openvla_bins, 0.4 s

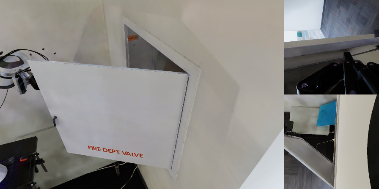R -447 34 913, 67 72 -21, -34 54 77, 0. Camera 1042, 0 -79 -62

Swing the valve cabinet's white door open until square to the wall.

123 156 93 134 130 135 1
